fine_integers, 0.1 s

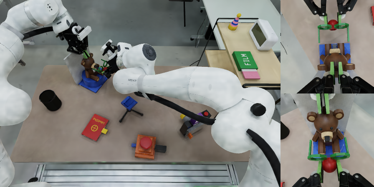R 596 167 157, 34 62 -71, 88 -48 0, 31. L 651 270 212, -21 -36 -91, -87 49 0, 9. Camera -2 3 879, 53 -2 -85, 0 -100 2
59618,16708,15661,-22305,-13225,-9171,3125,65130,26965,21171,13947,-23705,3005,928

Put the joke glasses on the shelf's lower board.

58812,14740,15854,-22654,-13499,-8776,0,65141,26944,21172,13942,-23693,3001,31
